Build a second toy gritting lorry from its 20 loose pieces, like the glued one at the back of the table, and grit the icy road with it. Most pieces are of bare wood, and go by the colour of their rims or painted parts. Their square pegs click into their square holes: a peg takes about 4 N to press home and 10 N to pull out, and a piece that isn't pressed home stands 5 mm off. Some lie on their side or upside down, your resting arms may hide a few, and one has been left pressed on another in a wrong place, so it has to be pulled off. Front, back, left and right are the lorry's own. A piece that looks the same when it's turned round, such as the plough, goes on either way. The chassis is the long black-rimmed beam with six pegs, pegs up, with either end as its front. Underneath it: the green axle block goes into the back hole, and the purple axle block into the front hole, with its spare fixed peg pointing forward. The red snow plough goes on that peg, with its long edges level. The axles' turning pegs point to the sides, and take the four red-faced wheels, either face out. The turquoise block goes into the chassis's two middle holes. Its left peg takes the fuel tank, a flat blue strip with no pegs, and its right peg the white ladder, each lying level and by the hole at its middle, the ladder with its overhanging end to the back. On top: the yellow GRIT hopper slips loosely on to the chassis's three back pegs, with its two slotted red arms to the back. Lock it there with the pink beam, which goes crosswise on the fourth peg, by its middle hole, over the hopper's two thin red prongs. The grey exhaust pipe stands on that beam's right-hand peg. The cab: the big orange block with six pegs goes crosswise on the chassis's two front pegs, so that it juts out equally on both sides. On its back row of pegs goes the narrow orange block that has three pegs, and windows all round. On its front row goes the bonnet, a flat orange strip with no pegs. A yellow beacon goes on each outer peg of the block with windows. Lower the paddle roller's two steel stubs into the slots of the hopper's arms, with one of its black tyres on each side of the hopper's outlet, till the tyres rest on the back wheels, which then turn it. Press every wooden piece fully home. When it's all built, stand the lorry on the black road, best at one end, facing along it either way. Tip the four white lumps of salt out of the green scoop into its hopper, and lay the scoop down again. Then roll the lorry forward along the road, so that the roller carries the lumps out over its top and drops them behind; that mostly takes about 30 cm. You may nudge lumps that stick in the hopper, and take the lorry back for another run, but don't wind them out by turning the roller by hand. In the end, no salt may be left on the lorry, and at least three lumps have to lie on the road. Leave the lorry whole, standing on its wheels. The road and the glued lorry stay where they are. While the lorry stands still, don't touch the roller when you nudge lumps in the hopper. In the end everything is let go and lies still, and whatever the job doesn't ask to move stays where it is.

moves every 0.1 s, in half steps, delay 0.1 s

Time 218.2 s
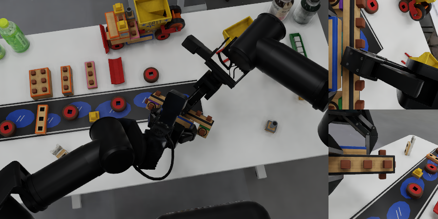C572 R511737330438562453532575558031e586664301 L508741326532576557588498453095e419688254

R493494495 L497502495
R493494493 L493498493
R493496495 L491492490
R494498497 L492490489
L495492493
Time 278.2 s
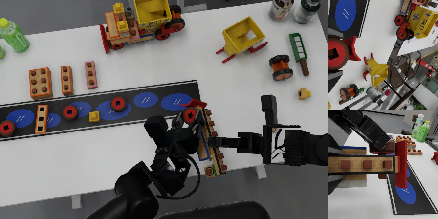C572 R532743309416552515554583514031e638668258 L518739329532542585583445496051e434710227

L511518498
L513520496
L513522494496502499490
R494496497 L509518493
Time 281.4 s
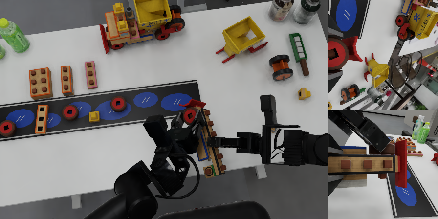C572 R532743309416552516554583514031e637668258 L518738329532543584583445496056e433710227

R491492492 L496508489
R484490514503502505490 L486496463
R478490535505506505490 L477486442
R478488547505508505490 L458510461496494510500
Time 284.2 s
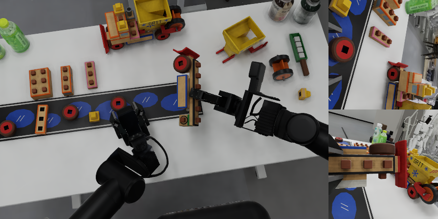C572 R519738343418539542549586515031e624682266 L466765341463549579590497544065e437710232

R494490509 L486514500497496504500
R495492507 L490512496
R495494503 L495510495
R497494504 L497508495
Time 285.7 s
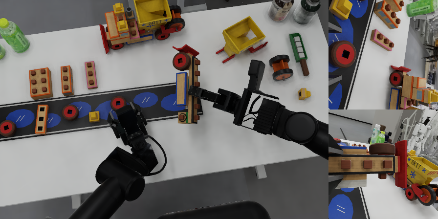C572 R518737345418538543548586515031e624683267 L463769342461550577589500545065e438710233

L488508524
L493502515
L494502513
L493504515
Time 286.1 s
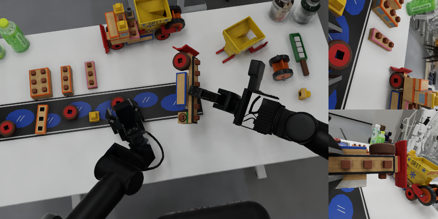C572 R518737345418538543548586515031e624683267 L461770346461550577589501545065e440710236

L493504515
L493504515
L494502513
L494502511
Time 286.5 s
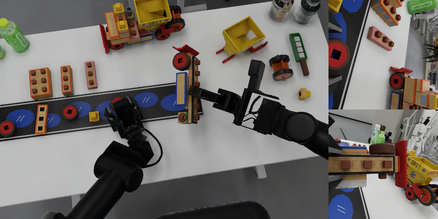C572 R518737345418538543548586515031e624683267 L460772348461550577589501545065e441710237

L496500510
L499498506500498498460
L499496504500498498460
L499498504500500500460e494496509
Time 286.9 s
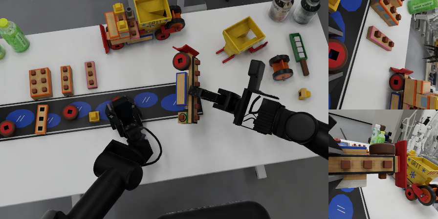C572 R518737345418538543548586515031e624683267 L460772348461550577589500545051e441710238

L499498504500500500460e495496507
L497496504502500500460
L498498502500500500460
hold
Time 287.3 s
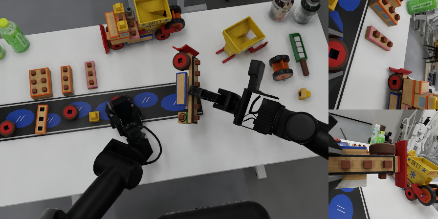C572 R518737345418538543548586515031e624683267 L460772349461550577589500545051e441709239

hold
hold
hold
R484512499502498498490 L518478489505502493490
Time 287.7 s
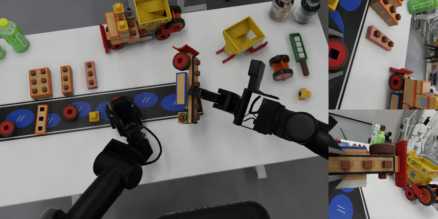C572 R518737345418538543548586515031e623683267 L460772349461550577589500545051e440709238

R468524499504494499490 L536456478508504487490
R459530493504492499490 L546452469507506485490
R477522494 L530474479504504490490
R490510496 L530472479504504490490
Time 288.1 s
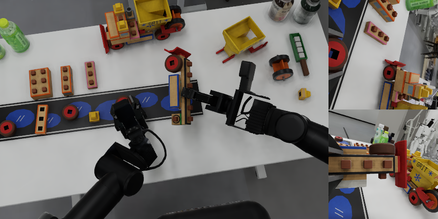C572 R512740344417538541548585519031e619686268 L467763345467549581590490543051e437710234

R500504500 L537460472504504487490
L546452469507506483490
R500504498 L530472479504504488490
R501504496 L528472478504504490490
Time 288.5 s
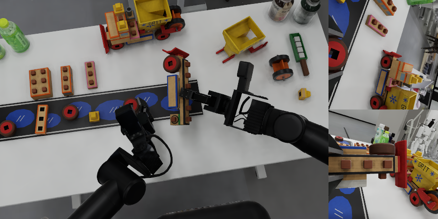C572 R512741345417538541548585519031e619686269 L474755341474549583590480539051e434710230

L537460474506504487490
L548452469509506483490
L530472479504504490490
L528470478504504490490
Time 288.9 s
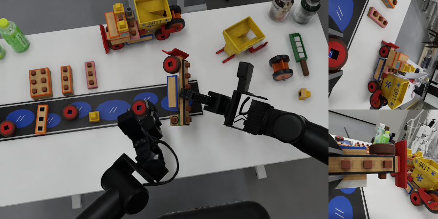C572 R512741344417538541548585519031e619686269 L481747336481547586589471535051e433710226

L536458476506504487490
L548452469507504483490e509508471
L530472479504504488490e510508477
L532474477504504488490
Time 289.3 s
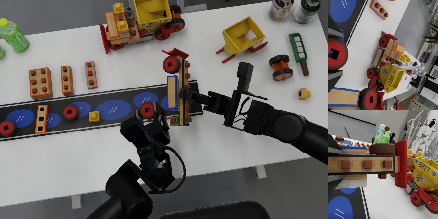C572 R512741344417538541548585519031e619686269 L488739332488545589587461531051e433711223

L538468476506504487490
L543468473507504485490
L536476476504504487490
L529496484504504490490
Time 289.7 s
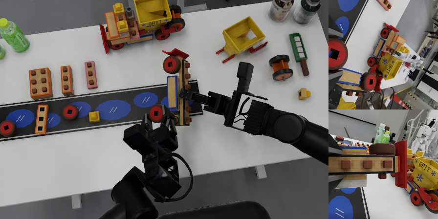C572 R512741344417538541549585519031e619686269 L495733327494542591583452528051e435712220

L526512492503504494490
L521520493
L517518493500500498490
L515514494501500496490
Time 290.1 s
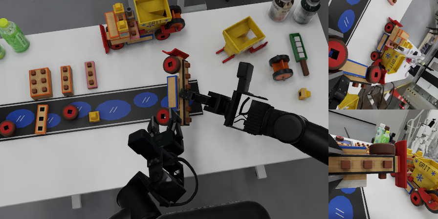C572 R512741344417538541549585519031e619686269 L499734326496540592582449525051e437713218

L513516494
L511512496500502498490
L511512498
L508514499
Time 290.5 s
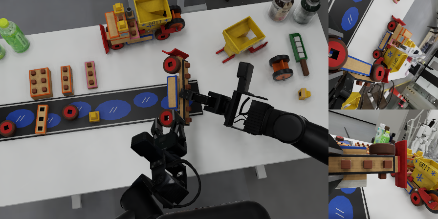C572 R512741344417538541549585519031e619686269 L501736326497539592582448525051e439713218

L506510499
L502504498
hold
hold
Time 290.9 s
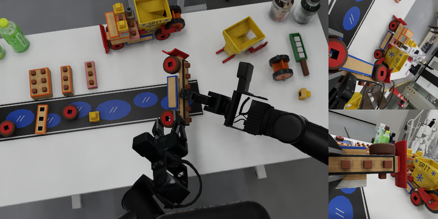C572 R512741344417538541549585519031e619686269 L501737326497539592582448525051e440714218

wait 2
L503504496498498500490
L505504493498496498490
L507506495
L504512499
L504510501
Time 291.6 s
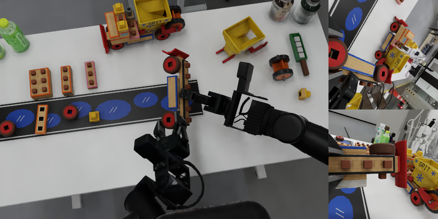C572 R512741344417538541549585519031e619686269 L502738325496540592581447526051e441714217

L504508501
L504506501
L504508501
L504506499
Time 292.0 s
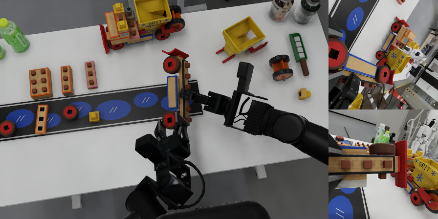C572 R512741344417538541549585519031e619686269 L503739325496540592581447526051e442714217

L503506494
L504504499
L506502503e500498514
L503502505e497498516
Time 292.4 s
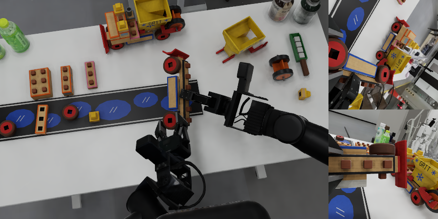C572 R513741344417538541549585519031e619686269 L503740325496540592580447527051e442714217

R498498502 L501504506
R496498499 L498506502
R496496499 L497508495
R496496499 L501506496
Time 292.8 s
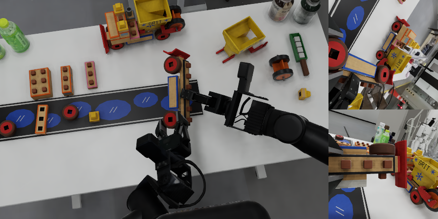C572 R512741344417538541549585519031e619686269 L503740326496540592581447526051e442714219

L504504499
hold
hold
hold
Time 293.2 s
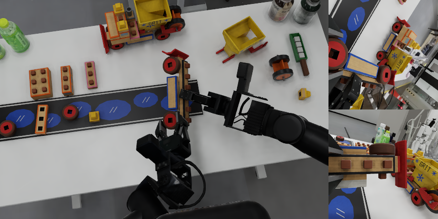C572 R512741344417538541549585519031e619686269 L503741326496540592581447527051e442714219

hold
L504504501
L504506501
L508512499
L512520498
L515522496
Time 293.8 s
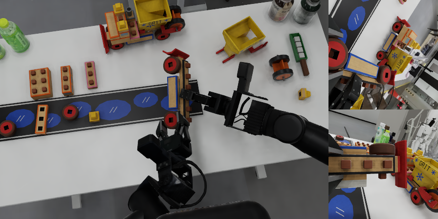C572 R512741344417538541549585519031e619686269 L504742326496539592581447527051e443715219

L515522494496502499490
R496496497 L511518494
R494494497 L509516493
R492494497 L501506494
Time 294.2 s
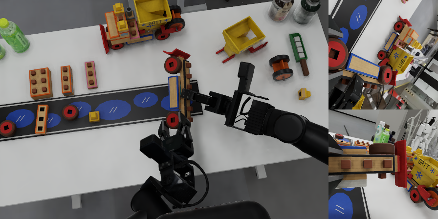C572 R513742345418539542550585519031e619686269 L505743327496539592580447527051e444715219

R492494497 L495496495498502502490
R492494497 L491488494
R496498499 L490484496
L494490499e486496510
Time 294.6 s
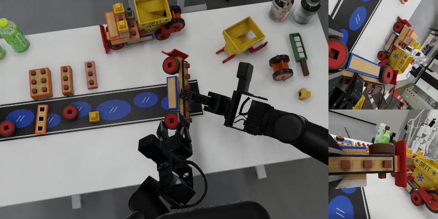C572 R512741344417538541548585519031e619686269 L504742326496540591581447527051e443715219

R504502503 L496494501e490496511
R506504503 L500496500
R506506503
R506506503
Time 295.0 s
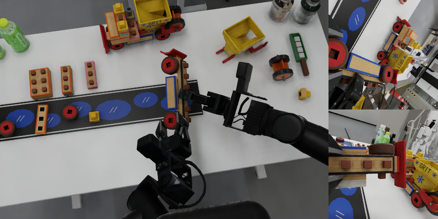C572 R511740344417537541548586520031e619687269 L504741325496541591581448526051e441714220

R506504503
R506504503
R506504503
R504504503
R504504503
R504504503
R504504503
R504504503
R504504501
R504504501
R504504503 L500500500500500500514
R504504503 L500502500500500500511
R504504501 L501500496500500500509
R493496493 L502502490
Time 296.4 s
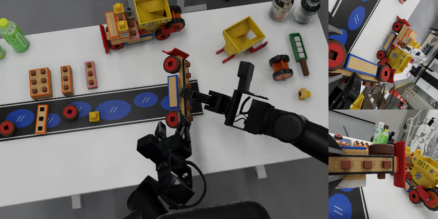C572 R513742345418538542549585519031e619686269 L504740325496540592581447526061e441714219

R495494481511490492490 L501492470
R497494471523484482490 L502486454
R499494467526484478490 L485494455495504503500
R499494467526484480490 L467504464495508507500
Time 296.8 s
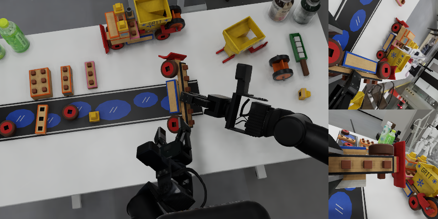C572 R513741341419542540556575534031e621684268 L503737319497541591581448526061e436713217

R499494467526482480490 L445516489494510511500
R499494469526484480490 L436526506494512513500
R497494479516490488490 L447518512496508510500
R498496477514490488490 L447516514496508510500
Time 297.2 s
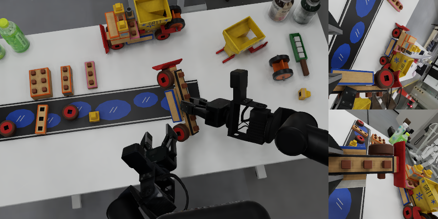C572 R513740335420546539560561552031e624682268 L492741318500544590586455522061e425708215

R500496476521486483490 L443522515496510512500
R500496478516488486490 L447516514496506512500
R500496478514490486490 L447518512496508512500
R500496476521486483490 L441522515496510512500
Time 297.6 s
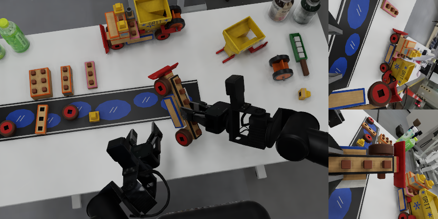C572 R513739332422549539562546563031e626680268 L483744320504547588590461517061e417703215

R497496479516488488490 L445518513496506510500e471478493
R500498478514490486490 L447520514496508510500
R500498474521488481490 L437526512494510511500
R498494477516488486490 L443522511494506511500
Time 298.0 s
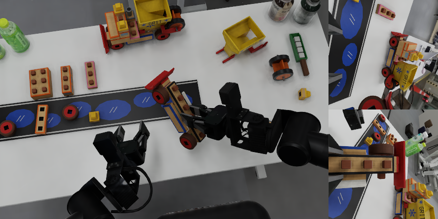C572 R513739327425552540560529574031e627678268 L472748322506549587594467512061e411698215

R500496478516488486490 L445518513496506512500
R502496478521486483490 L439526514494510513500
R500498478514490488490 L443522513494506511500
R499496480516490486490 L443518513496506510500
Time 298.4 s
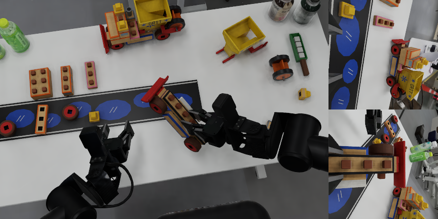C572 R513738323427555541556514582031e628676268 L461751325507552585596475508061e405692216

R500496476521486481490 L439524512494510511500
R498494477516490488490 L441520513496506512500
R499496480516490488490 L443516515496508510500
R502498474521486483490 L437526514494510511500
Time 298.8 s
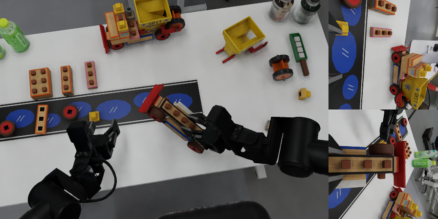C572 R514738320430557543550497587031e629674268 L453755327510555583598480501061e402688217

R500496478514490486490 L441520513496506512500e492488501
R499496480514490486490 L445518513496506512500
R500496478523486484490 L437526512494508511500
R498496477516488486490e501504496 L443520511494506509500
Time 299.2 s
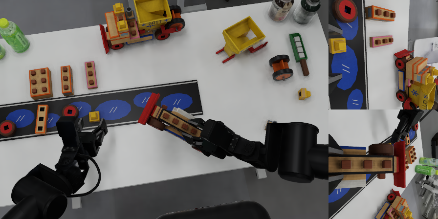C572 R514737316433559545540479589031e629673268 L441759329511559580599488495061e400685218

R500496478514490486490 L445516511494506509505
R497494479518490487490 L445518511494508509505
R496494477516490488490 L443520511496506510500
R497498483507494493490 L466512507497504506500
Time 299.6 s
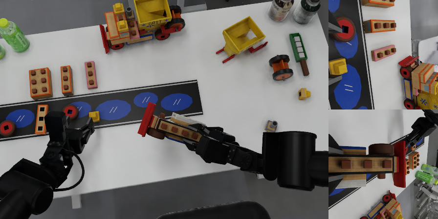C572 R515737312436560547532465588031e629674268 L431762332511561578599494490065e398683219

R496496489507494495490 L473512504497502506500
R498498489509494493490 L471512503497504506500
R496498487509494493490 L471514503497504506500
R496498489507494495490 L473512504
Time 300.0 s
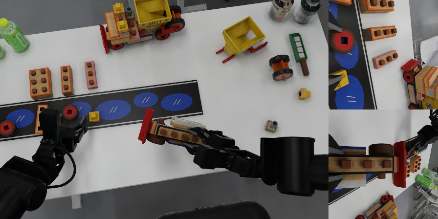C572 R515736310437561548527459587031e629673268 L427764333512562577599497487065e398682221

R495496491505496497490 L479510503497502504500
R497498491505496497490 L484510501
R497496491507496497490 L484508501498502502500
R497498491505496497490 L484508501
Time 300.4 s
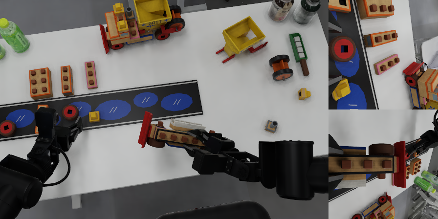C572 R515736309437560549523455586031e629673269 L424765333512563577599499486065e398682221

R497498493 L484508501497500504500
R497498495 L490508500
R497500495 L496506499
L498504498
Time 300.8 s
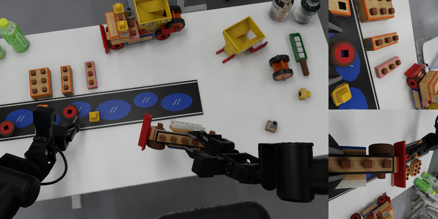C572 R515736308437561549522454586031e629673269 L422765334511564576599500485065e398682222

L496504497
L496504497
L498504500
hold
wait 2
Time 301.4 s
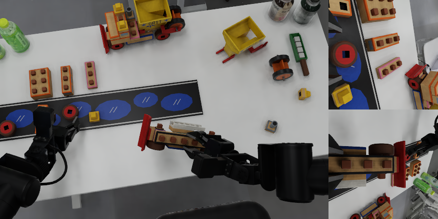C572 R515736308437560549522454586031e629673269 L422766333511564576599500486065e398682222

hold
L502510512
L504518523
L506520527
L504516523
L502508512
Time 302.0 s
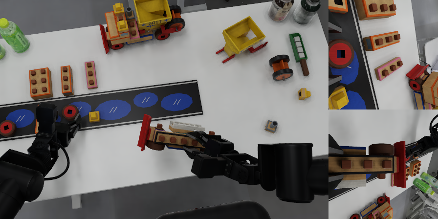C572 R515736308437560549522454586031e629673269 L422770338511564576599500486065e401685225

L500506510
L500508510
L502508512
L502508512
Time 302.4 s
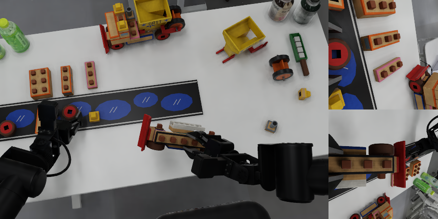C572 R515736308437560549522454586031e629673269 L423771340511564576599500486065e403687227

L502508511
L503506509
L501504506
L499502504500502500460
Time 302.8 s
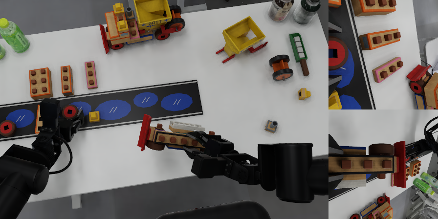C572 R515736308437560549522454586031e629673269 L423772342511564576599500486065e404688229

L500502502500502500460
L500500502500500500460
L500500500500500500460
L500500500500500500460
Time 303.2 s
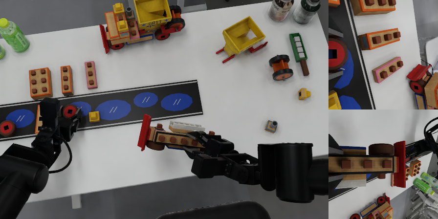C572 R515736308437560549522454586031e629673269 L423773342512564576599500485051e404688229

L500500500500500500460
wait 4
R493494505506490499490 L515474494495504495490
R486488510510480500490 L530448489489510492490
R485484516510478500490 L535428494491512492490
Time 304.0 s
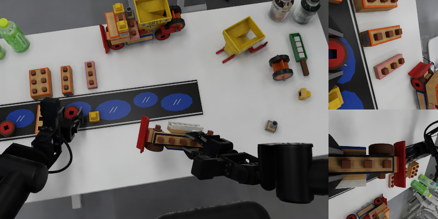C572 R512735308433559546515451586031e629673269 L426769340516568572598496482051e402686229

R495492515506488499490 L520450501497508495490
R493490515506486501490 L525458496493508493490
R490488514508480499490 L539454486486512490490
R489486520510478500490 L544436493487516490490
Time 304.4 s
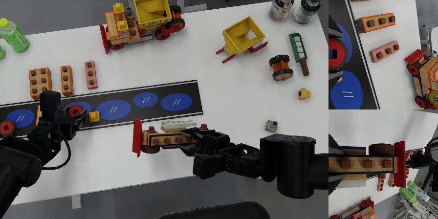C572 R510732310427556539504446584031e629671271 L433760337525572565596488476051e399680229

R487484520510476500490 L546436493488516488490
R486484522510476500490 L548442490486516488490
R489484520510478500490 L544450491487514490490
R487484520510478500490 L544450491487514490490
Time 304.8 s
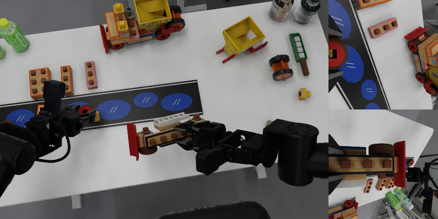C572 R507730312422554531491442581031e629669273 L442751334537576554592478468051e397676232

R485484520512476500490 L551448488486516488490
R485484520510478502490 L548450494488514488490
R494492513504488501490 L548450494488516488490
R501498508 L551450488486516488490
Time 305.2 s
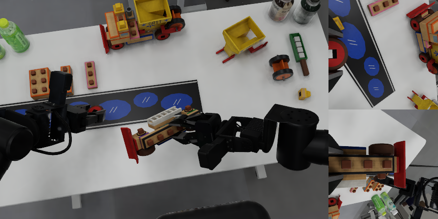C572 R504727315417552521479436574031e627667276 L453741330550577539585464461051e398673238

L544454491487514490490e515500531
L546454491486514490490e518502535
L552450490484514485490
L546452493488514488490
